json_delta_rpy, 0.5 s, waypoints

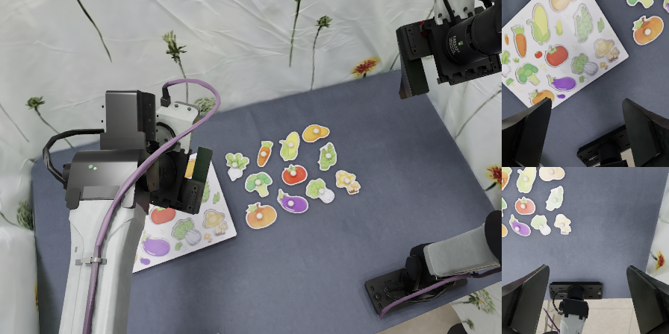R 272 -293 316, 46 0 -89, -1 -100 0, 87. L 261 155 219, 38 -27 -88, -57 -82 0, 78. Camera -13 106 822, 41 -13 -90, -31 -95 0

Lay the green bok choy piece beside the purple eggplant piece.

{"right": {"position": {"x": -0.1, "y": 0.3, "z": -0.1}, "rotation": {"roll": 0.2, "pitch": -0.3, "yaw": 0.4}}, "left": {"position": {"x": -4.4, "y": 125.6, "z": 76.5}, "rotation": {"roll": 3.5, "pitch": 3.9, "yaw": 32.2}, "grip": 1.00}}
